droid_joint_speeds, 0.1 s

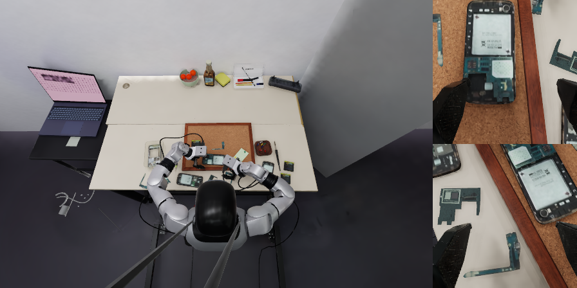R joints -49 -53 40 -24 56 60 15, 268 -43 63, 26 59 -76, 91 -42 -2, 77. L joints -66 48 -59 24 -29 14 -68, 314 72 62, -6 -64 -77, -100 5 3, 78. Camera -46 -2 1002, 44 1 -90, 1 -100 -1

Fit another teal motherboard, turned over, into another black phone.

[0.00, -0.05, 0.02, 0.07, -0.06, -0.08, 0.10, 0.04, -0.06, 0.20, -0.22, -0.90, 0.18, 0.33, 0.09, 0.03]
